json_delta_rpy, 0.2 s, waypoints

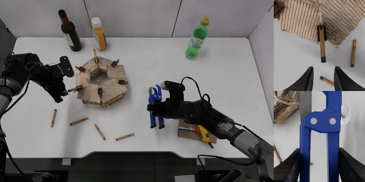R 256 -81 139, 34 45 -83, 5 -89 -46, 46. L 318 266 161, 11 -14 -98, -90 -43 -4, 27. Camera -5 -8 859, 42 0 -91, 1 -100 0

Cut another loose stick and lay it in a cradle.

{"right": {"position": {"x": -0.2, "y": -1.2, "z": -0.6}, "rotation": {"roll": -0.1, "pitch": 0.1, "yaw": 0.0}, "grip": 0.46}, "left": {"position": {"x": -22.2, "y": 23.5, "z": -13.8}, "rotation": {"roll": -2.4, "pitch": 0.6, "yaw": -3.1}, "grip": 0.32}}
